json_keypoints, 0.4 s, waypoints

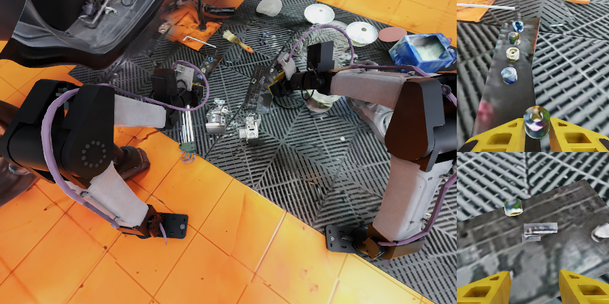R 539 -62 31, 42 66 -62, 83 -55 -1, 36. L 490 233 55, 83 -28 -49, -30 -95 3, 17. Camera 75 68 565, 30 5 -95, 7 -100 -3
{"right": {"points": [487.7, -140.6, 105.7, 515.3, -46.6, 31.1, 562.0, -77.4, 30.5]}, "left": {"points": [390.8, 266.5, 112.9, 484.8, 215.7, 55.1, 495.9, 251.0, 54.0]}}

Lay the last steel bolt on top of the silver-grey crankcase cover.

{"right": {"points": [491.3, -129.0, 114.7, 520.2, -30.4, 46.6, 568.3, -60.3, 47.2]}, "left": {"points": [403.6, 276.0, 107.8, 504.8, 237.7, 55.0, 510.1, 257.0, 55.0]}}
